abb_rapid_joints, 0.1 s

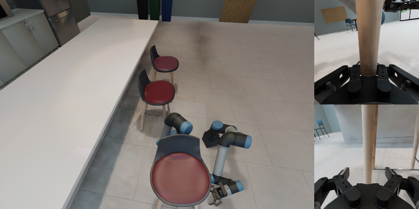R joints -30 -42 88 -197 -146 33, -619 194 342, 0 96 -28, 99 -4 -13, 85. L joints -65 -78 153 -94 -34 -155, -344 189 225, -52 -83 -18, -82 55 -16, 15. Camera -834 661 1746, 68 -17 -71, -25 -97 0
T_ROB_R: MoveAbsJ [-30.3,-41.5,88.1,-196.6,-145.8,33.4], vmax, fine, tool0;
T_ROB_R: g_MoveTo 84.7;
T_ROB_L: MoveAbsJ [-65.3,-77.8,153.0,-93.6,-34.3,-155.2], vmax, fine, tool0;
T_ROB_L: g_MoveTo 15.2;

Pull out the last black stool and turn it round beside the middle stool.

T_ROB_L: MoveAbsJ [-66.9,-78.2,152.7,-92.5,-35.7,-156.0], vmax, fine, tool0;
T_ROB_L: g_MoveTo 15.3;
